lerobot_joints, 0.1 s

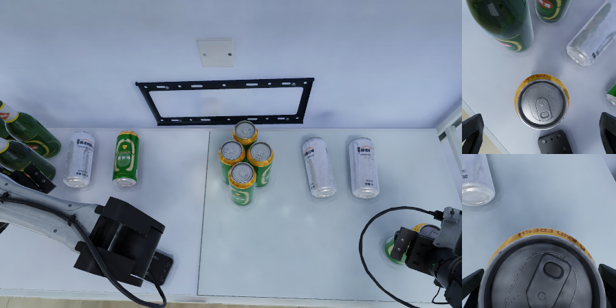R joints 1 55 39 -41 0 0, 254 -305 126, 55 0 -83, 1 -100 0, 98. L joints 94 57 63 -74 10 22, 12 514 205, 13 38 -91, 94 -33 0, 98. Camera -1 3 787, 42 21 -88, 37 -93 -5
{"right_j1.pos": 1.0, "right_j2.pos": 54.8, "right_j3.pos": 38.9, "right_j4.pos": -40.6, "right_j5.pos": 0.2, "right_j6.pos": 0.2, "right_grip.pos": 100, "left_j1.pos": 94.5, "left_j2.pos": 57.0, "left_j3.pos": 62.7, "left_j4.pos": -73.9, "left_j5.pos": 9.5, "left_j6.pos": 22.3, "left_grip.pos": 100}

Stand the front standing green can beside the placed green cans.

{"right_j1.pos": 1.0, "right_j2.pos": 55.9, "right_j3.pos": 38.8, "right_j4.pos": -38.8, "right_j5.pos": 0.0, "right_j6.pos": 0.4, "right_grip.pos": 57, "left_j1.pos": 94.5, "left_j2.pos": 57.0, "left_j3.pos": 62.7, "left_j4.pos": -73.9, "left_j5.pos": 9.5, "left_j6.pos": 22.3, "left_grip.pos": 100}
